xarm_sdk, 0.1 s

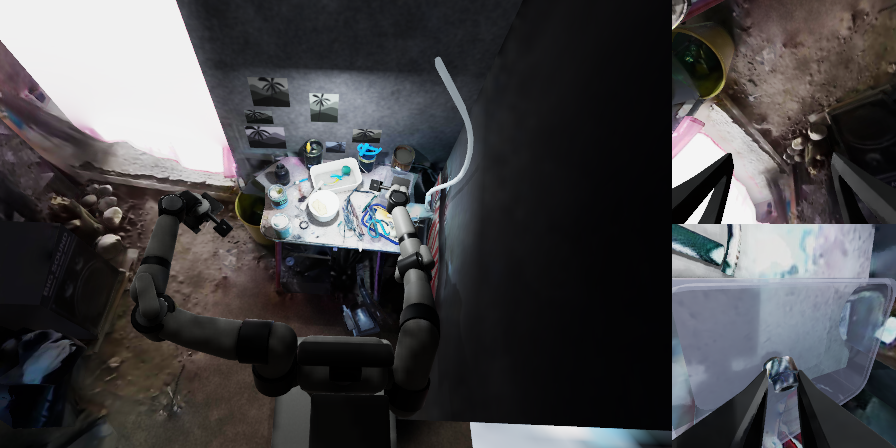R 690 -216 44, 51 -13 -85, 82 -20 53, 21. L 439 441 229, 11 18 -98, -82 57 1, 70. Camera -102 31 1292, 46 -1 -89, 3 -100 2
right.set_servo_cartesian([690.4, -216.2, 44.0, 148.1, 0.3, 75.9])
right.set_gripper_position(201)
left.set_servo_cartesian([438.8, 441.1, 228.6, 179.4, 12.0, -124.7])
left.set_gripper_position(660)

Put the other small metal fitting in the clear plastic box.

right.set_servo_cartesian([693.1, -213.0, 39.5, 147.8, -0.5, 76.2])
right.set_gripper_position(59)
